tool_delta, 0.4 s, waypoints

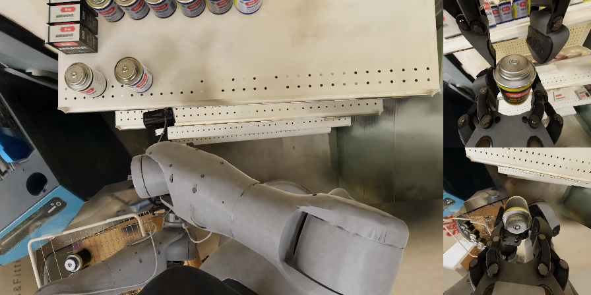R -204 745 19, -17 97 15, 97 13 22, 55. L -214 791 21, 3 -2 100, 98 18 -2, 67. Camera 715, -13 99 5, 99 13 0

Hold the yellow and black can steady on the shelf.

R495498500502498408501 L499500500500499500460
